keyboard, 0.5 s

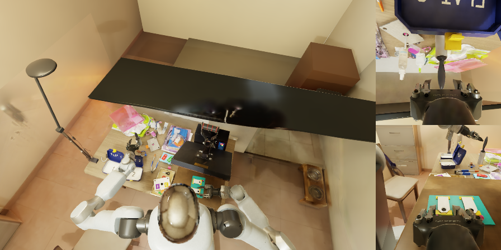R 86 1355 347, -85 49 18, 20 -1 98, 41. L -411 1276 726, -6 40 92, -100 -3 -5, 54. Camera 1455, 1 83 56, 100 -1 0

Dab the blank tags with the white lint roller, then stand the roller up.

R> r1 w1 L> a1 f16 w38 k1 e1
